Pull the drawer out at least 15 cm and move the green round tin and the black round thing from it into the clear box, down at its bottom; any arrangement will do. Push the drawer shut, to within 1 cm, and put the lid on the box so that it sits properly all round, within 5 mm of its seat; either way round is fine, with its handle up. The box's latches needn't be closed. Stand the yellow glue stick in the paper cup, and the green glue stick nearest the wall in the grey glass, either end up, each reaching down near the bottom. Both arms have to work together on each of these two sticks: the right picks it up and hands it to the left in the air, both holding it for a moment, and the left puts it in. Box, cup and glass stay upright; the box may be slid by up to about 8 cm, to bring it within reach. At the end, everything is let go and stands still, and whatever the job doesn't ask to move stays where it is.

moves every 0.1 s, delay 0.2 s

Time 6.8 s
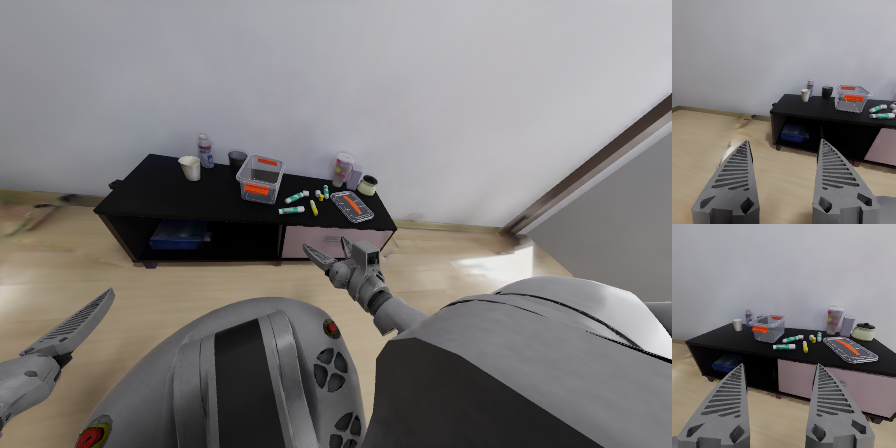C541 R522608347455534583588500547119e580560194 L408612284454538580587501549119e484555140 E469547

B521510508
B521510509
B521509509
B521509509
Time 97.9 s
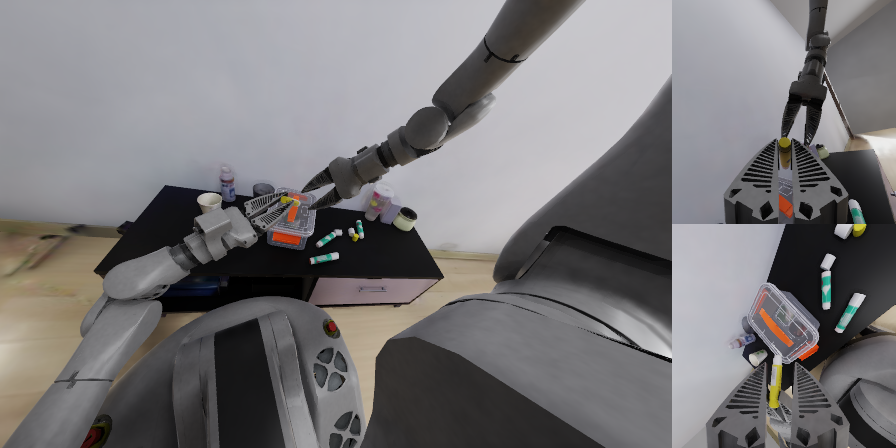C541 R507586365445581521555554436045e555450299 L492580356566472570575528440022e433602213 E468548

R530517518505493491500 L491504504496498502490
R530517520505493491500 L485506507493497502490
R531517519505493491500 L479508510491496503490
R530517519505493491500 L478509511490496504490
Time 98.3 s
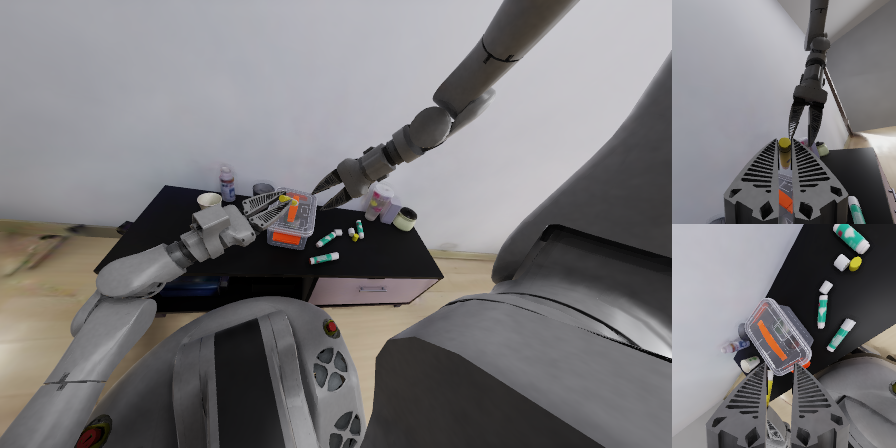C541 R517590371452585521567551446045e556452303 L489581358565477572576526440022e431602212 E468548

R530517519504493491500e494509515 L476509511489496504490
R531517520504493491500e492510516 L474509512489496504490
R531518518504493490500 L474508512489496504490
R531518517505492490500 L473507513489496504490
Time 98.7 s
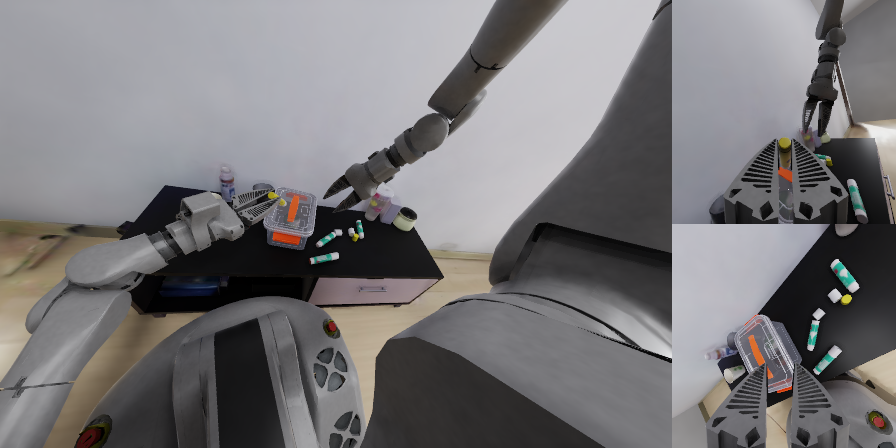C541 R528596379461589522578545457045e555455308 L480585362562492578578520440022e427600211 E468548

R531518518505492491500 L472507513489495504490
R529517518504493492500 L474506512490495504490
R529518517504493491500 L473506512489496504490
R530519517505493491500e485513515 L469507514488495504490
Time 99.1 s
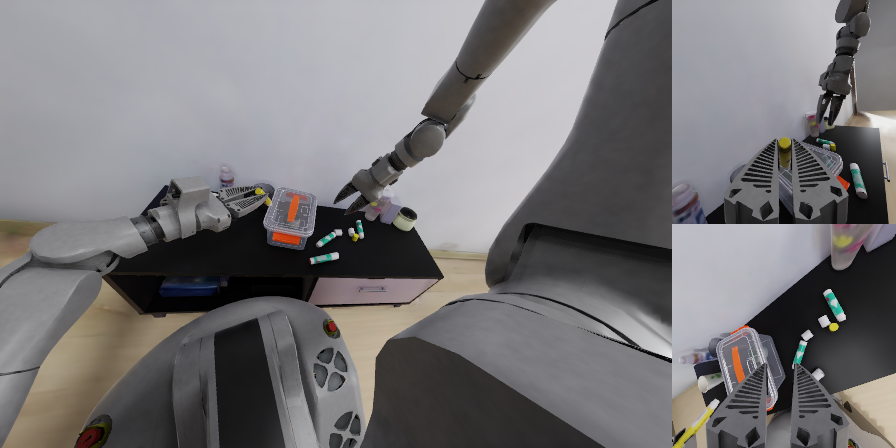C541 R539602386469592524587537469045e553459313 L470589367558508581580515442022e421598214 E468548

R528517516504494492500e482513514 L472506513490496504490
R528519514503493491500 L471506513490496504490
R529521516504492490500 L466507515489495504490
R526518514504494492500 L468506514490496504490
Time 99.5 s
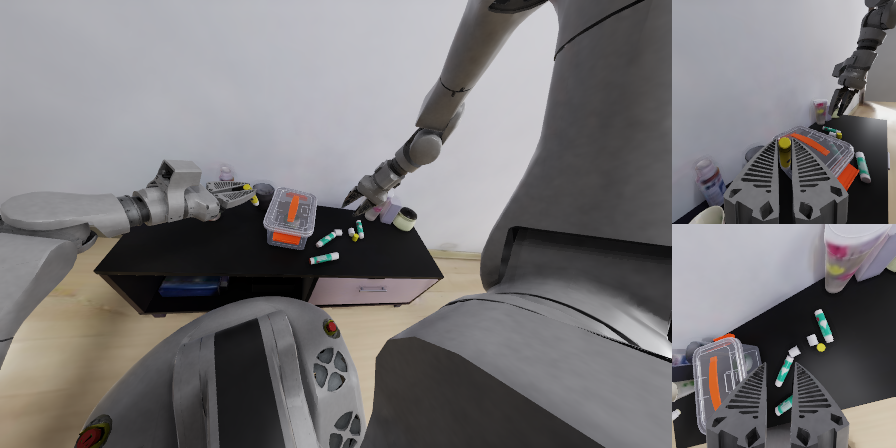C541 R549608392478594527594528479045e549464318 L460592372553523582582510444022e415594221 E468548

R525518513504494493500e478518515 L468506514491496504490
R526519514504494492500e473523516 L466507515490496505490
R523521511503493491500 L466506515490496504490
R523519513503494493500 L464505516491496504490
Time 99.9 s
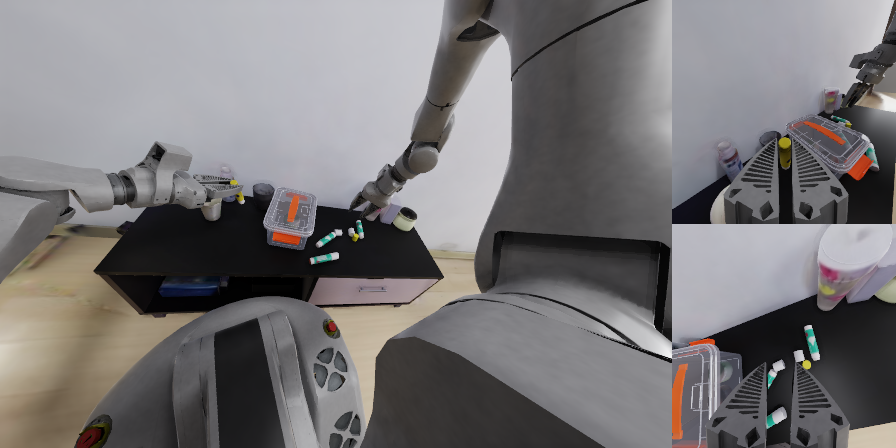C541 R558615399485594531598519489045e544470323 L448596378547538580585506447022e408587230 E468548

R525519513503494493500e482526515 L464506516491496504490
R524518511503494493500e477528514 L465504515491496504490
R513515506501496495500 L476501510495497503490
R512511506501497496500 L479500508496497502490
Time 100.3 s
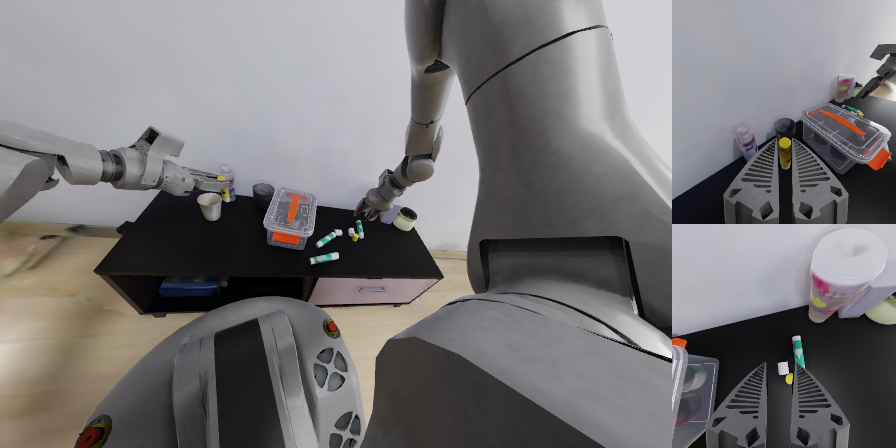C541 R567621404491593535599510498045e538477328 L436600384542550576587503450022e402579239 E468548

R513509507502497496500 L481504507495498502490
R513509506502497496500e487518507 L480502508496498502490
R512508504501498497500e485518506 L483500507497498502490
R508509502500498497500 L486501505497498502490
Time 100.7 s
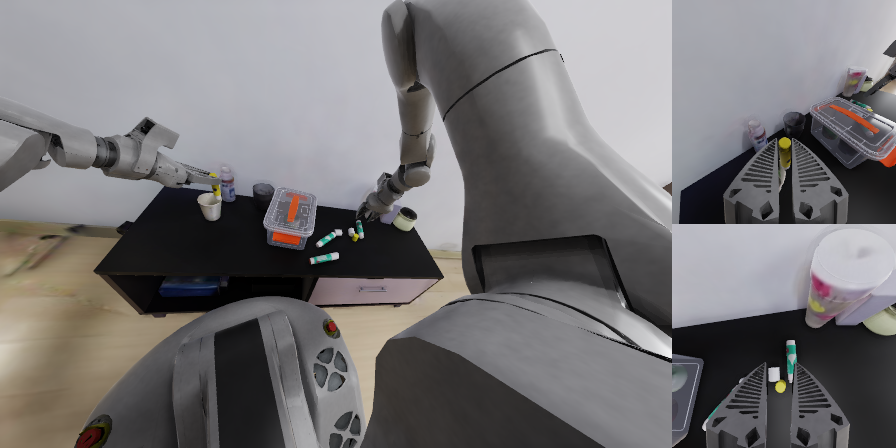C541 R571624407494593537600505502045e534483331 L429601387539556574588502452022e399573244 E468548

R507506503501498498500 L489501504497498501490
R507503504 L490500503
R507503503501499498500 L492500503499499501490
R507503502e492511502 L493501502498499501490
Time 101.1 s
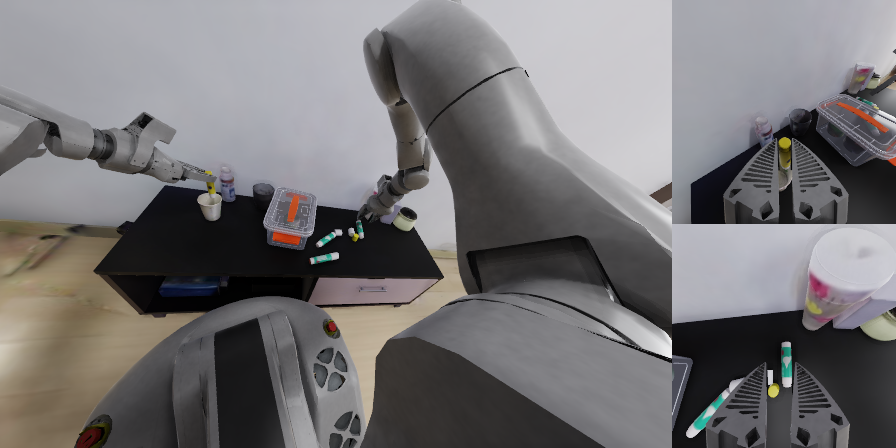C541 R572626408496593537600503505045e531487332 L426602388537559572589501454022e398569247 E468548

R506503503e491511502 L492500502
R505505501500499498500 L491500503499499501490
R504504500 L493501502
R504501501 L496499501
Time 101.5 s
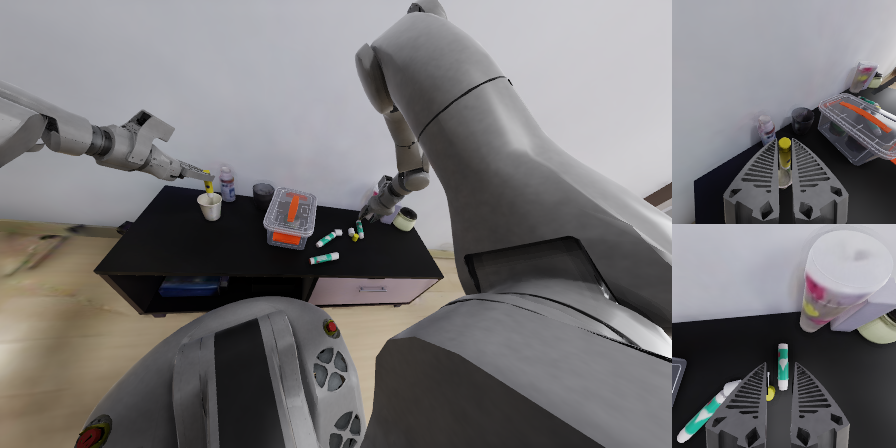C541 R574627409497593538600501506045e529490333 L424602389536560571589501454022e397568249 E468548

R504501500 L497499501
R504500500 L497499501
R504500501 L497499501
R504500501 L498498501
R502501500
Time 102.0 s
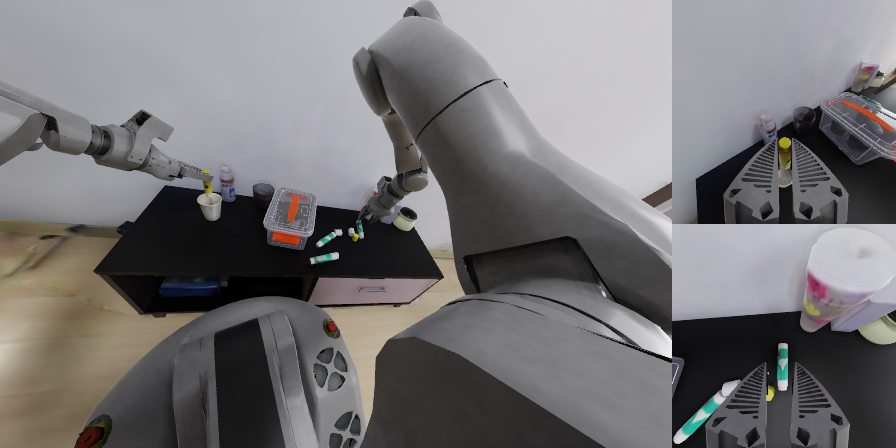C541 R574628409497593538600500506045e529490333 L423603389536561571589501455022e397567249 E468548

hold
hold
hold
R500509506 L500505500
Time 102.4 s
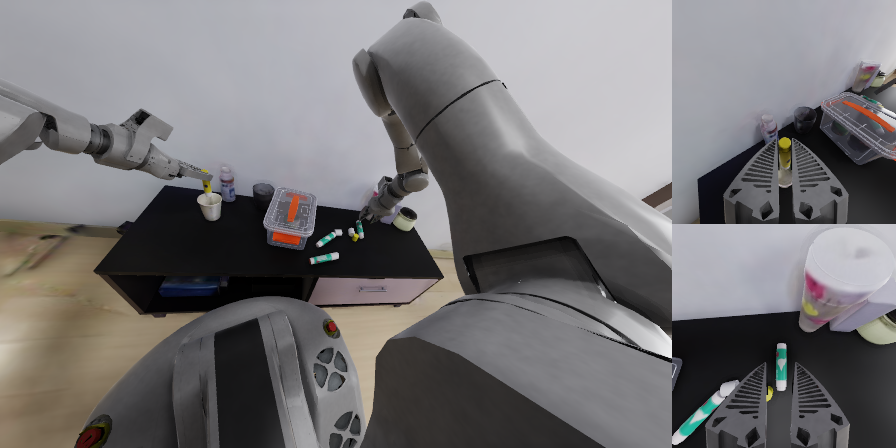C541 R575628409498592538600500506045e530492334 L423602390535561571589501455022e397567249 E468548

R500517512 L500511500
R499528514 L500524499
R498534514 L500533500
R498526508e500527509 L500527499
R499522501e496523505 L501527499
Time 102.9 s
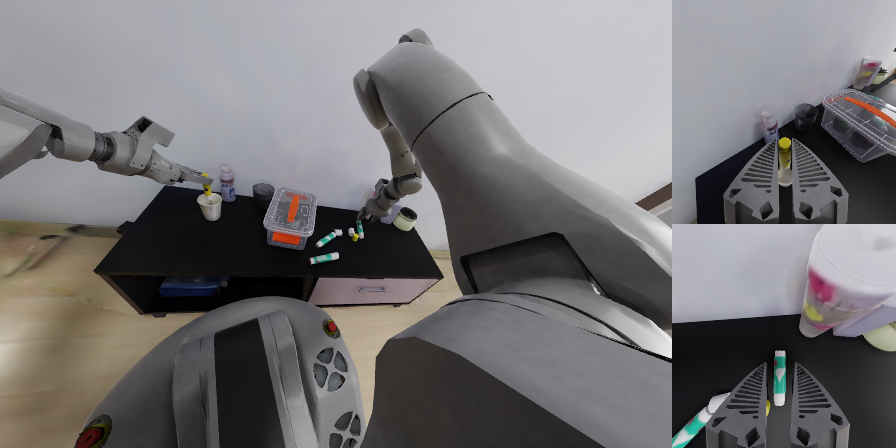C541 R575636416498592539600499506045e531498337 L422609390535561571589502455022e398570248 E468548

R499523497 L500532500
R498517497 L501532500
R498510498 L502527499
R498505499500500501460 L501516499
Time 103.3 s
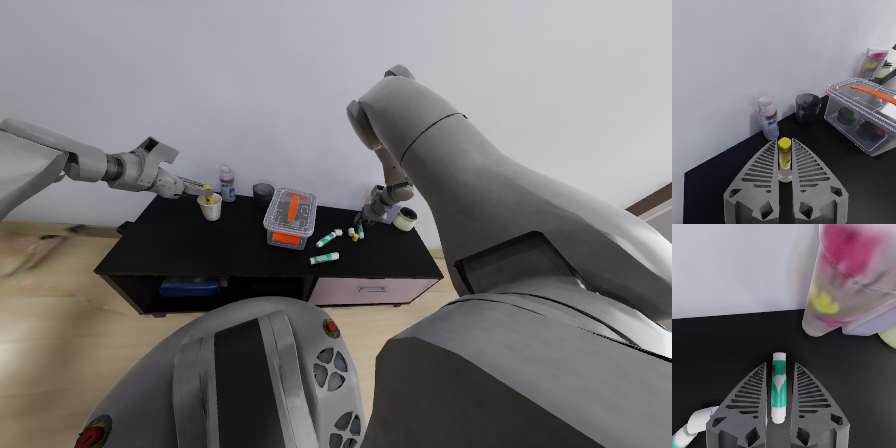C541 R575644416498592538600500506045e532505339 L422620389535561571589502455022e400573246 E468548

R498503499500500501460 L501510499
R497502499500500501476 L501504501499499500523
R497502499499500500478 L501503501499499500523
R497502499499500500478 L500502501500500500520
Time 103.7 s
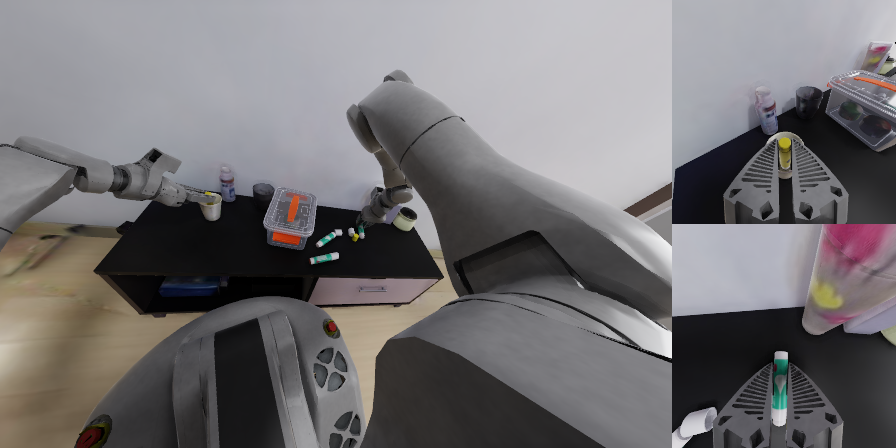C541 R575644416498592539600500506023e532506340 L423625389535561571589501455023e401575246 E468548

R498502498500500500478
R499494498 L499495498
R499486498 L498490495
R495472496499502502490 L495480490
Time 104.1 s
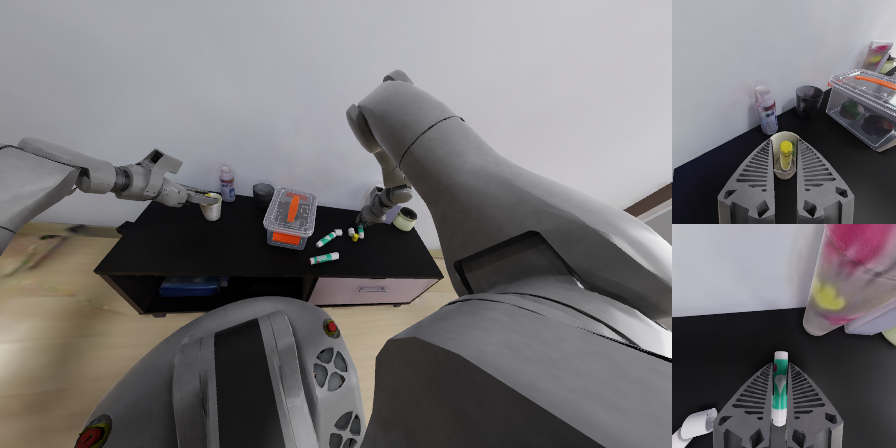C541 R575644416498592539600500506023e532504339 L423624389535561571589502454042e401574245 E468548

R493461495498503503490 L495473485
R485465489497506506490e492475489 L503474483502500498509
R478474484496509509490e493478489 L511479483504501496509
R482484487497508507490 L513491486502502496505
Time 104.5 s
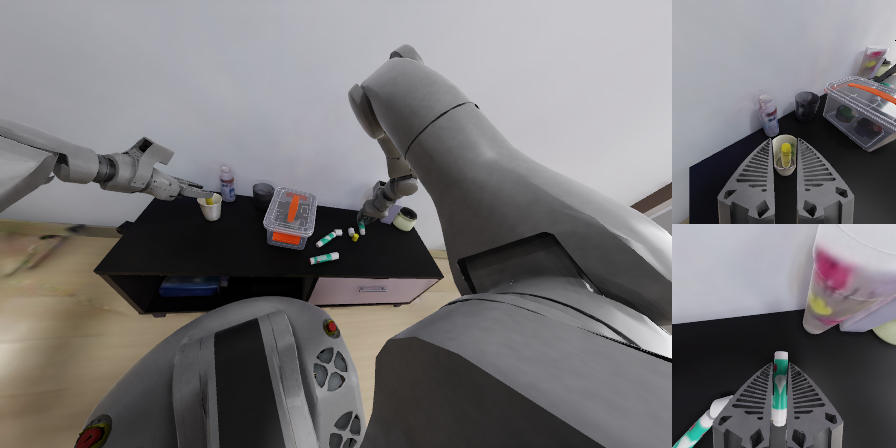C541 R572634412495593536600505501023e530498336 L421613385535559573589503455045e399574242 E468548

R482484488497508508490 L518494486503502495500
R476483483496510510490 L524491484506503494500
R480485486497509508490 L523496486505503495500
R479484486497509508490 L524496486506502495500
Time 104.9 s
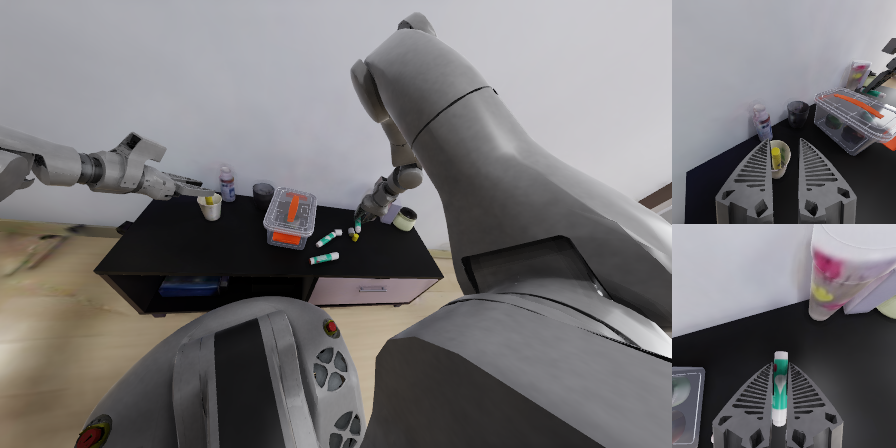C541 R564629405488594531598517488023e529491333 L427608380540553575588501452049e400578235 E468548

R476483482496510510490 L527491485507502494500
R480485486496508508490 L525495487505503495500
R479485486496508508490 L524494487506503494500
R476483482496510510490e511478490 L526489485507503493500
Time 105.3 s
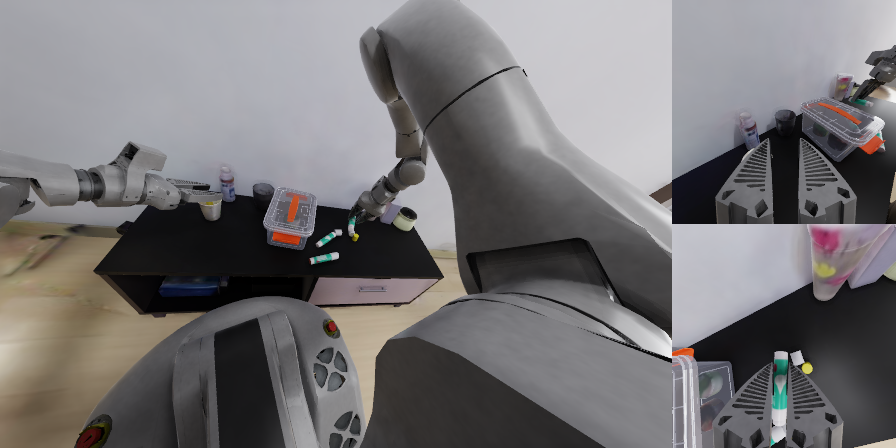C541 R556624398481594528593526475023e530484330 L436606374545544577586499450049e404585227 E468548

R480485486497509508490e513479491 L524494487505503495500
R481484487497509508490 L523493487506502495500
R476482482496510510490 L526489485508502494500
R480485485496508509490 L523493487506502494500
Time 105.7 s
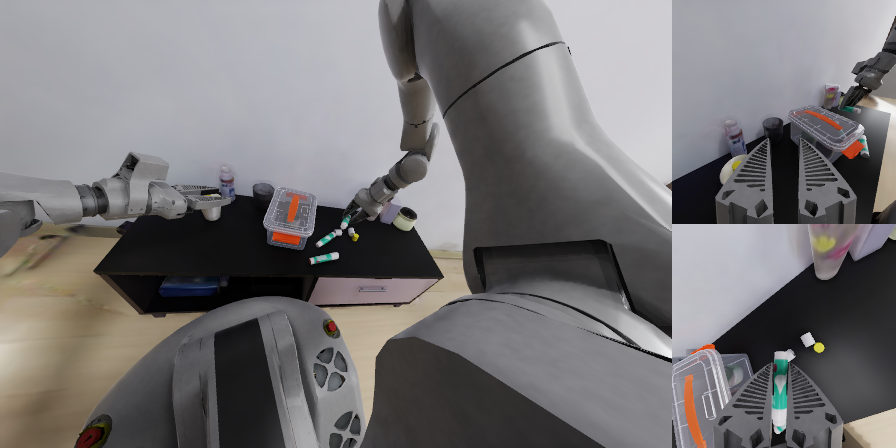C541 R547619392473593526586535462023e533478327 L444601369551534579585499447049e409590220 E468548

R480485485496509508490 L522493487505503494500
R476484482496511510490 L525489485507503494500
R479486484497508508490e510484490 L522491487506502495500
R479485484496508508490e511484489 L522491487506502494500
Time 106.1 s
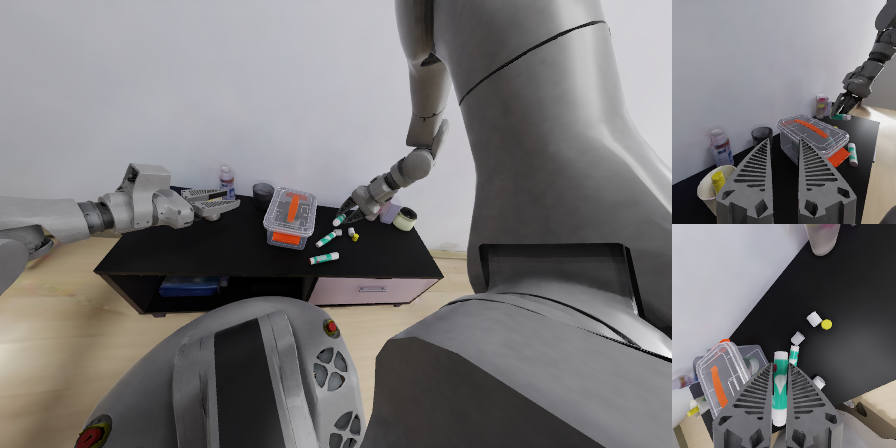C541 R539614384465590524574543448023e535473324 L453598364555523580583498444049e415594213 E468548

R477482483496510510490 L524488485507503494500
R480485485497508509490 L521491487506503495500
R479485484496508509490 L521491486506502494500
R475483482495510510490 L525488484507503493500
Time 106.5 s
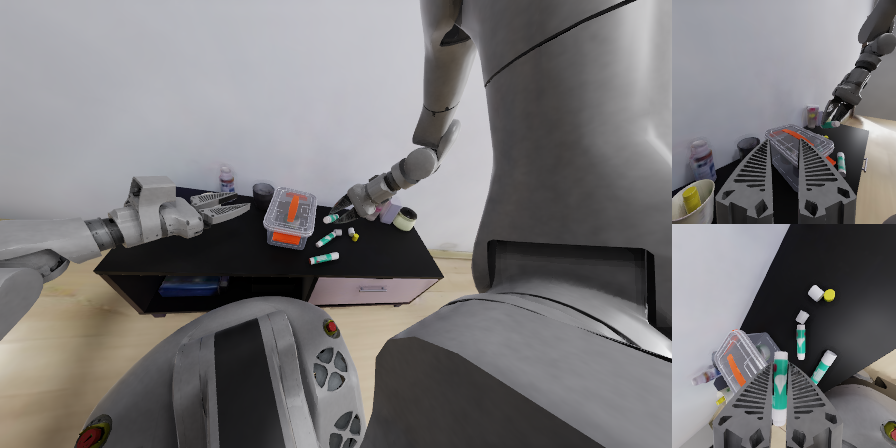C541 R531610377457587524562548438023e537468320 L461594359559513580580498441049e421597207 E468548

R479486484496508508490 L521490487506502494500
R479486484497508508490e509486488 L522490487506502495500
R475483481496510510490e512484486 L525488484507503494500
R481484486497508508490 L520490487506503494500
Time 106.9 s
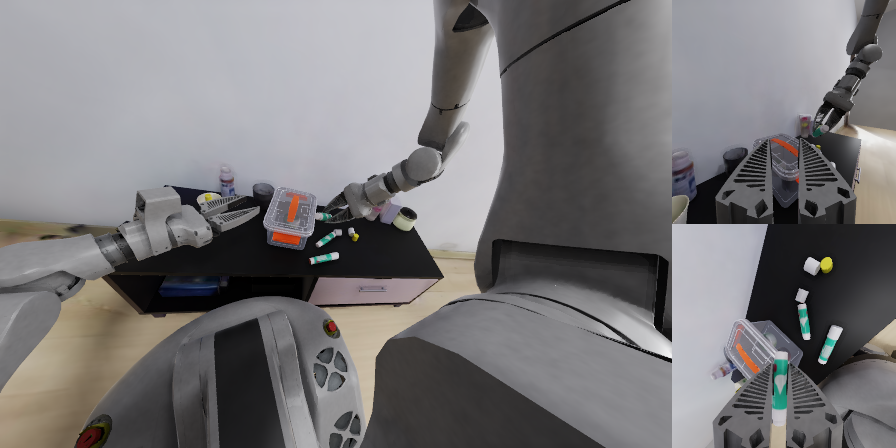C541 R522605370450583525548550428023e538464317 L469590354562502578579498438049e427599202 E468548

R480484485496508509490 L520491487506502494500
R477484482496509510490 L523489486507502494500
R479486483496508508490 L520491486506502494500
R483487488497506507490e513489488 L515492489504502495500
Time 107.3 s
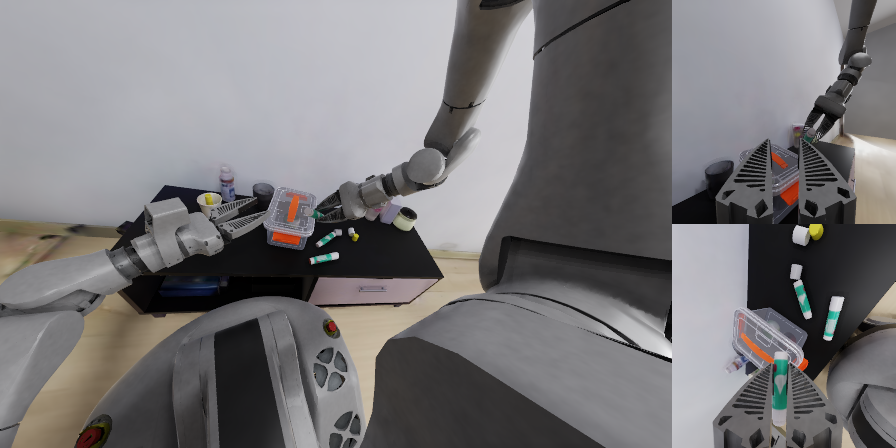C541 R513600363443578527531551420023e541460313 L479586348565490576576498435049e432601199 E468548

R485489489498505506490e518489489 L514493491504502496500
R488489493499505505490 L512493492504501496500
R490491493499504504490 L509494493503501497500
R491493494499503504490 L507495494502501497500
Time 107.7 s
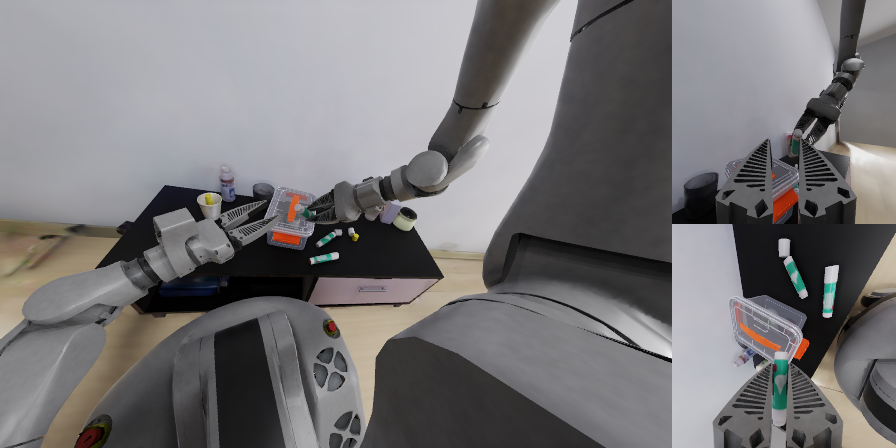C541 R508597358440574529521550416023e544457309 L484584344566483573574499433049e436601197 E468548

R492493496499503503490e512494494 L506496495502501497500
R493493497499502503490e513494493 L505497496502501498500
R496494498 L504497497
R496495498500501502490 L503496497501500498500
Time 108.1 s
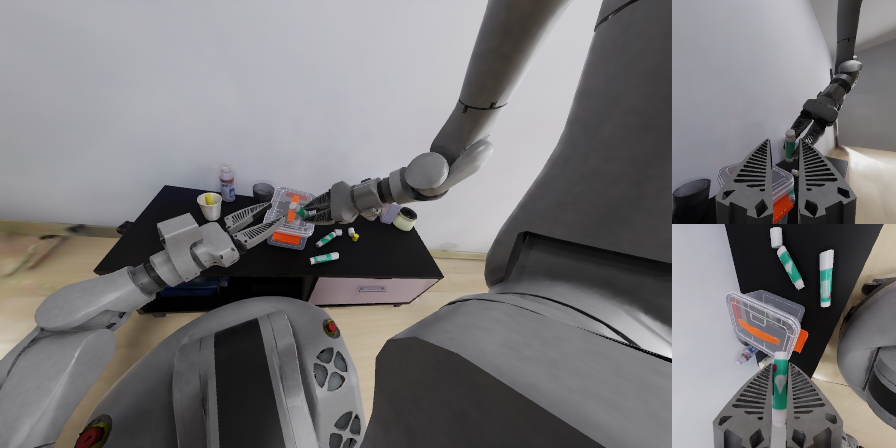C541 R505595355438572530515549414023e546456308 L487583343566480572573499432049e438602196 E468548

R495495497499502502490 L504496496
R495495497 L504496497502500498500
R495496498e507497496 L502497498
R497497500e509497497
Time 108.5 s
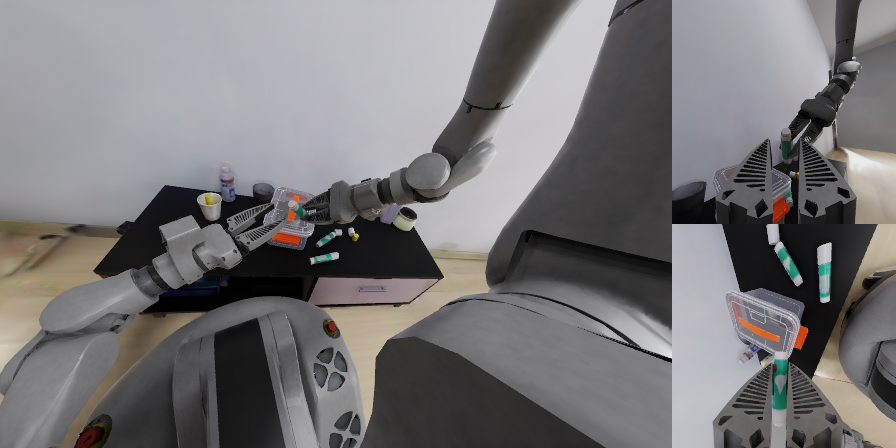C541 R504594354438572531513548413023e548455307 L489582342566478572573499432049e439602196 E468548

R499497502
R499497501
R499497501
R500498501
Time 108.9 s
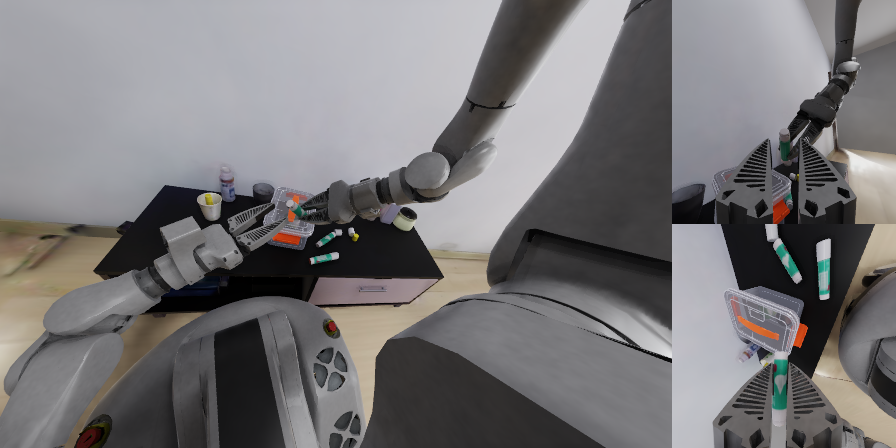C541 R503594354437571531512548413023e549454306 L489582341566477571573499432049e440602196 E468548

hold
hold
hold
L502499502
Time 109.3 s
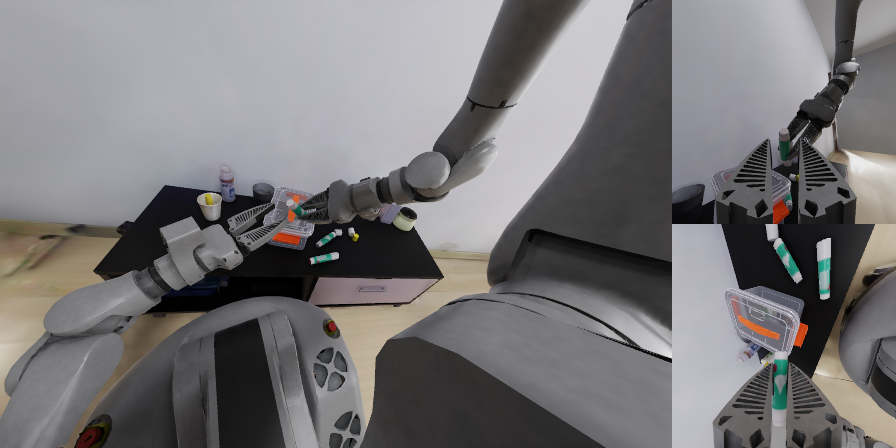C541 R503594354437571531512548413023e549454306 L489581341566477571573499432049e440602196 E468548

L504498505
L509497511500501499500
L512496516
L514496520500500499500
L516495521
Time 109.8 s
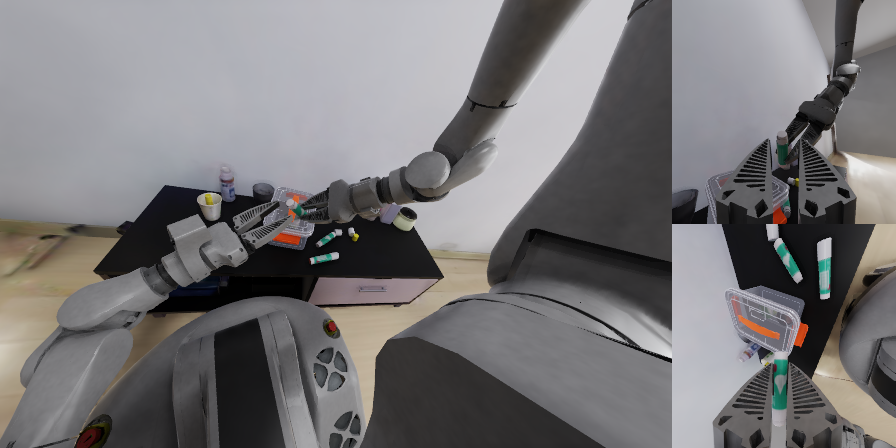C541 R503594354437571531512548413023e549454306 L492580344567475570572498431049e441603199 E468548

L510497515
Re506499499 L503499508
Re507499499 L501502505499500500460
L501503504499500500460
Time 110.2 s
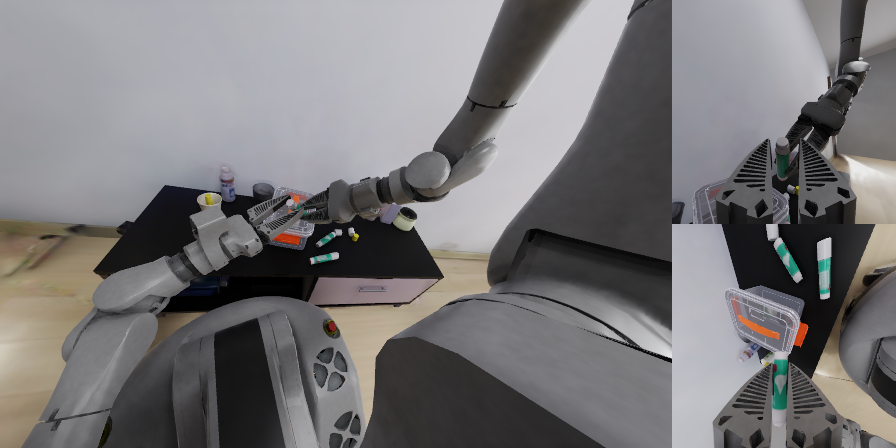C541 R503594354437571531512549413023e549454306 L497578349566474570572497431049e442604204 E468548

L500502503499500501470
L501502501499500501477
L501502501500500501477
L501502501500500501477
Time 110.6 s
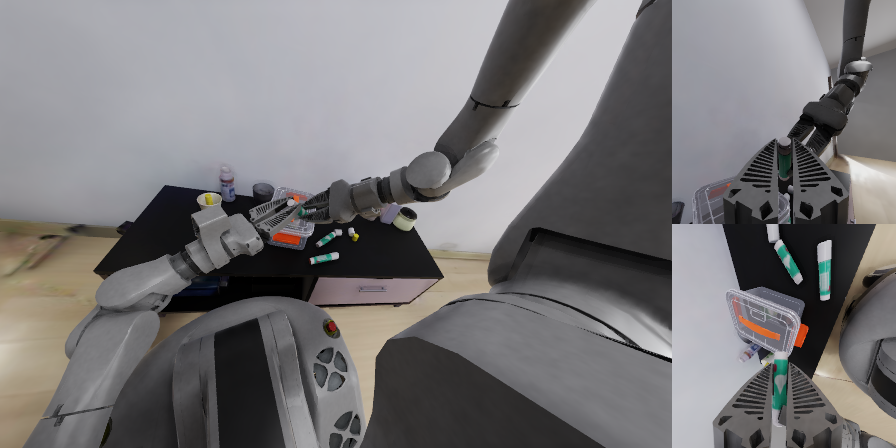C541 R503594354437571531512549414023e551454305 L497578350566474570572497431024e442604205 E468548

L501502501
hold
L500502500
R499499499
R499499499500500501528
R499500499500500501528
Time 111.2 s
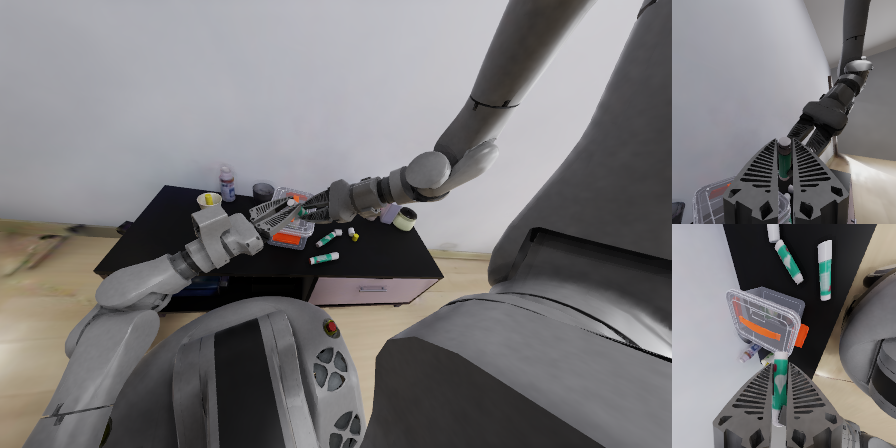C541 R503594355437571531512549414023e551454305 L497578350566474570572497431024e442604205 E468548

R506492496500500500524
R515485493500500500505
R521480492500500499500
R524479492500500498500
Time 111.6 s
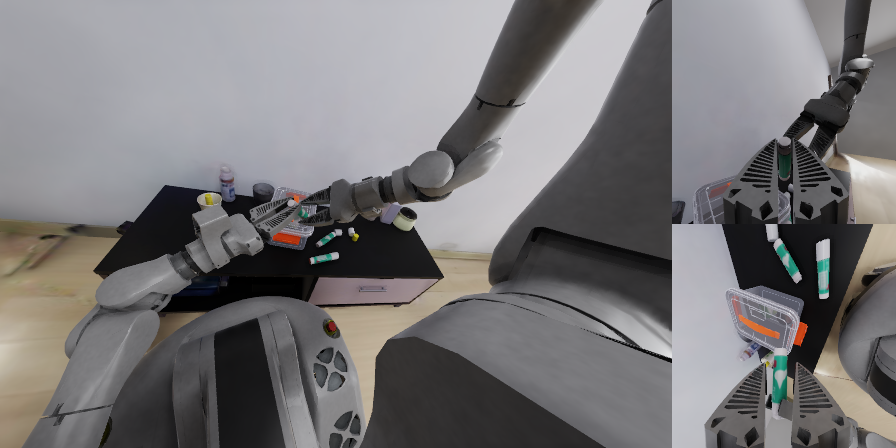C541 R505591353437571531512548413049e552452302 L497578350567475570572497431024e442604205 E468548

R520487495501498497500 L497500507498499501490
R516495498501497496500 L493501513496497502490
R515499501501498495500 L487502523494495504490
R513500501501498495500 L483504530493494505490
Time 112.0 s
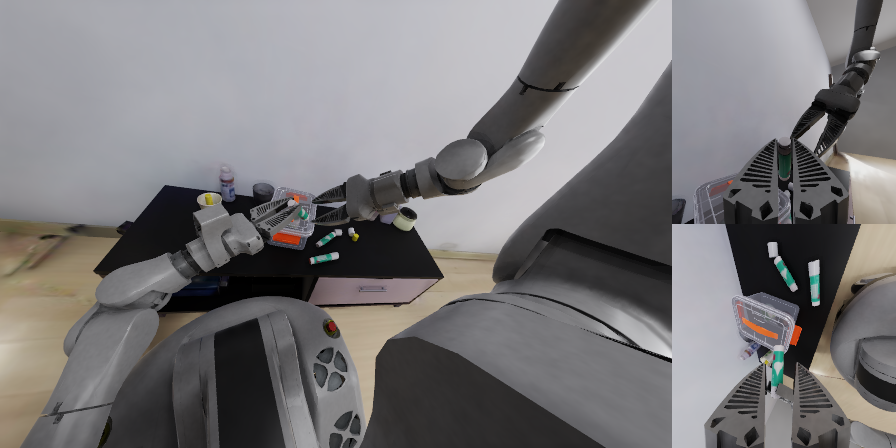C541 R513586349439574529516547413050e554448295 L496579352566478572573496432024e441604207 E468548

R512500501500498496500e506497492 L483502530493494505490
R512500501500499497500e509497492 L482501530493494505490
R512498504502500497500 L482501532493494505490
R513499503501499496500 L482501534492493505490
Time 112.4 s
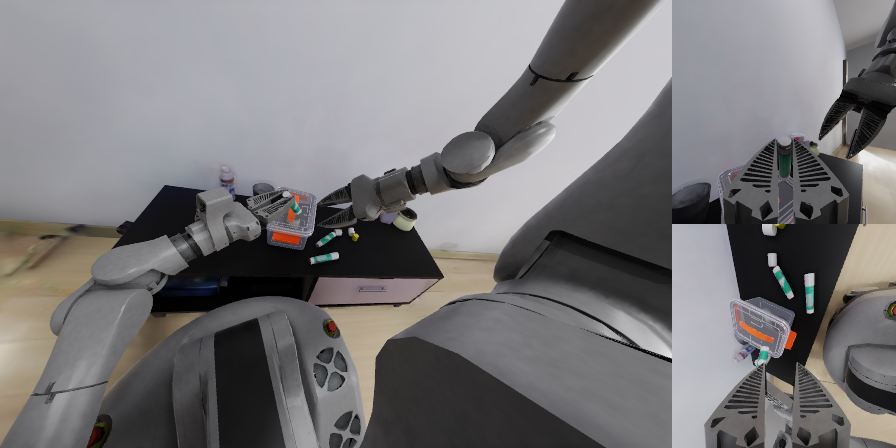C541 R516586348442577526522546414050e554447292 L490582364561491579579495438024e439604212 E468548

R510501501501499497500 L489498521495496503490
R509500501501499497500 L489498521496496503490
R511500501500499497500 L485502528494494505490
R513501501500499496500e507498493 L483501533492493505490
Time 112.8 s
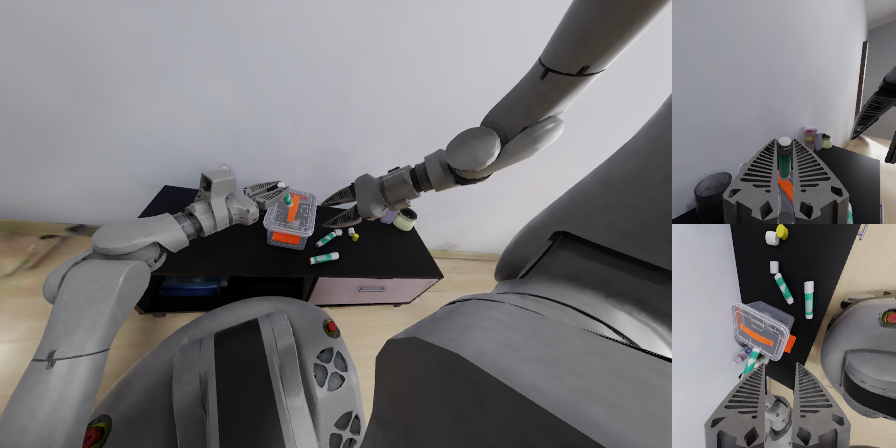C541 R519585348444579526525546415050e555446290 L484583374556502583583494445024e436602221 E468548

R508500501e509498493 L489498521495496503490
R507499504501499498500 L489498522495496503490
R509500502501499497500 L484503529493495505490
R512500502501499496500 L482501534492494505490
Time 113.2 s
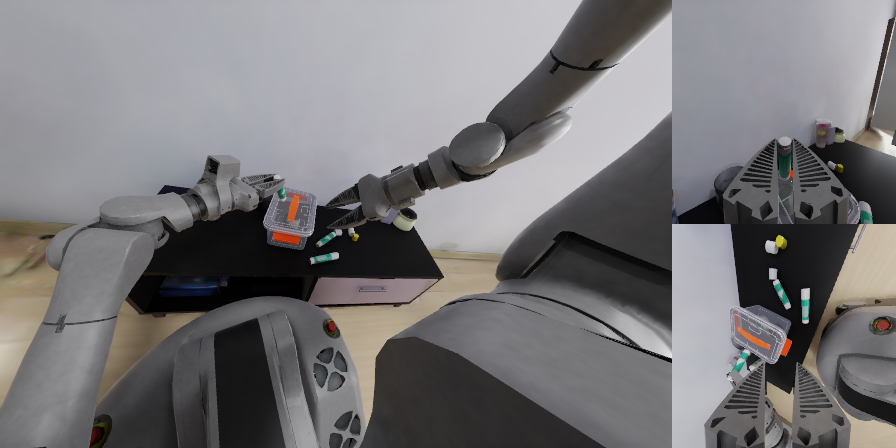C541 R522585348447581524528544415050e555446288 L479585384549513586587494451024e434600231 E468548

R510501501 L488498522496496503490
R510501501501499497500e507499495 L490497521496496503490
R512501501501499497500e508498494 L485502528493494505490
R512500501501498497500 L483500534492493506490
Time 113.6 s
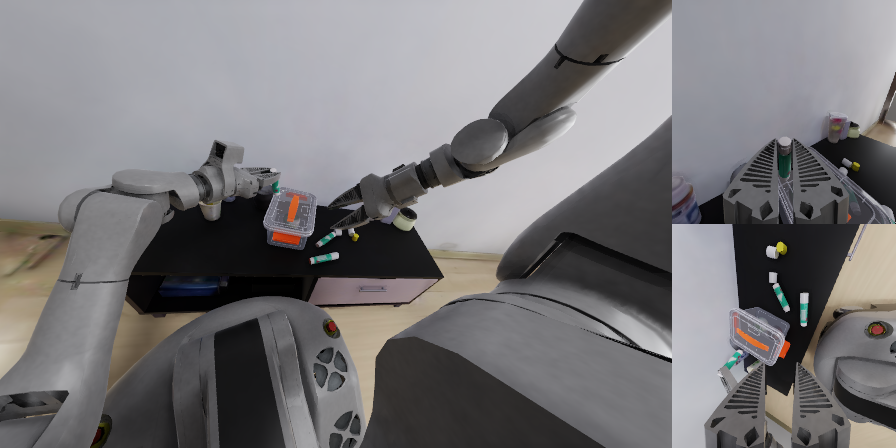C541 R525586348449583524531543415050e555445287 L473587395542524587590495458024e431595243 E468548

R509500502 L489497522496496504490
R510500503500500497500 L490498521496497503490
R512501501500499496500 L485505527493495504490
R511500502501499497500e507498493 L484503530493494505490
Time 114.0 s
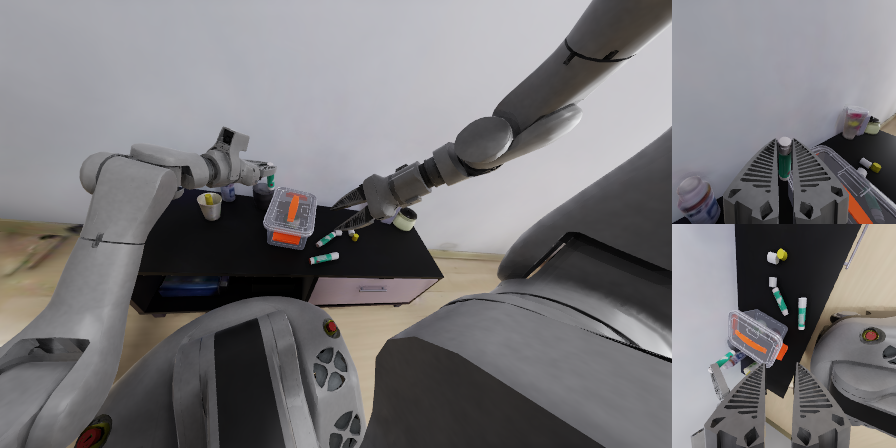C541 R528586347451585522535542416050e557445285 L468589405535535587593497464024e430589255 E468548

R508500502e510499494 L491498521496496503490
R505499503 L495502515498498502490
R504500502 L494509513498498502490
R505501502500500498500 L494509512
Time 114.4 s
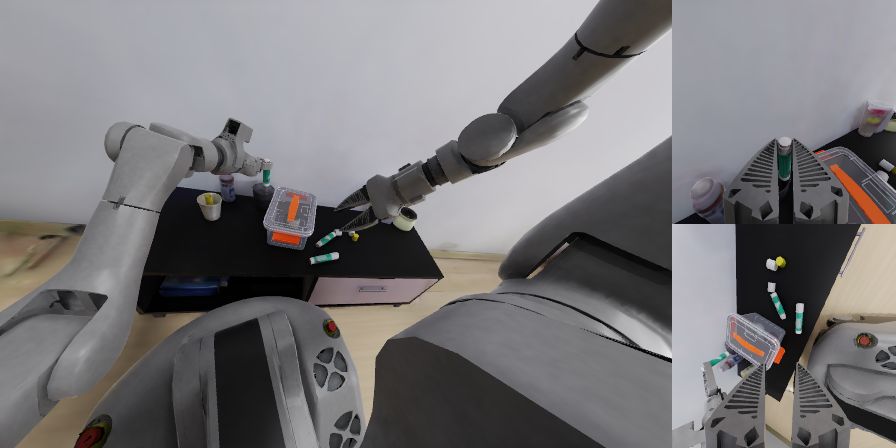C541 R530585347453585522536542417050e558445284 L464592413528543586595499470024e430582264 E468548

R505501502 L496505511499499501490
R503500503e508499496 L497503509499499501490
R502500502e511500496 L497501508500499501490
R503499504 L498501506
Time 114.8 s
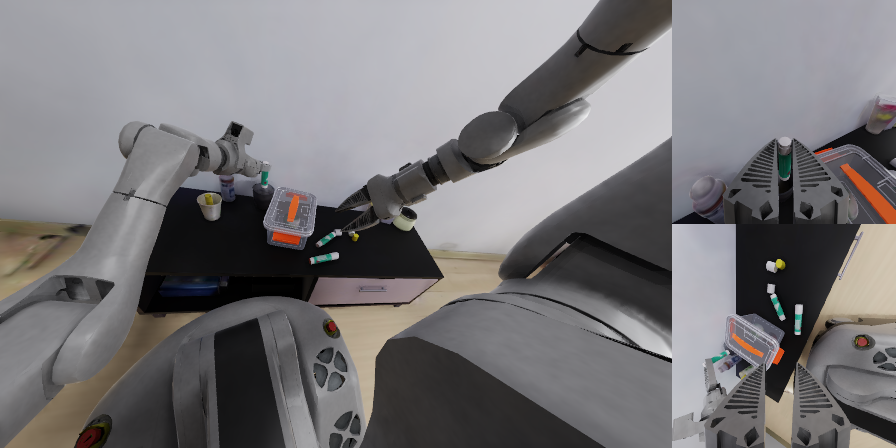C541 R531586346454586521538540417050e558444283 L461596417526546585596499471024e430580266 E468548

R502500501 L498500506500499501490
R502500501 L498500506
R502501501 L499500505e495495503
R502500500 L499501505500499501490e495495503
